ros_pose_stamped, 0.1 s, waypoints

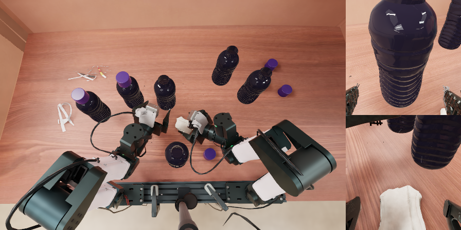R 263 -16 48, 46 76 -46, 86 -51 1, 86. L 307 94 111, 87 -40 -28, -42 -91 1, 91. Camera 58 28 787, 31 1 -95, -2 -100 -2
right_pose: {position: {x: 0.2631, y: -0.0164, z: 0.0482}, orientation: {x: -0.741, y: -0.424, z: -0.456, w: 0.254}}
right_gripper: {position: 0.0864}
left_pose: {position: {x: 0.3065, y: 0.0938, z: 0.1110}, orientation: {x: 0.783, y: -0.170, z: 0.584, w: 0.131}}
left_gripper: {position: 0.0911}

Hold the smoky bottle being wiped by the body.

right_pose: {position: {x: 0.2632, y: -0.0104, z: 0.0242}, orientation: {x: -0.750, y: -0.423, z: -0.441, w: 0.255}}
right_gripper: {position: 0.0776}
left_pose: {position: {x: 0.3164, y: 0.0887, z: 0.0910}, orientation: {x: 0.799, y: -0.172, z: 0.563, w: 0.123}}
left_gripper: {position: 0.0912}
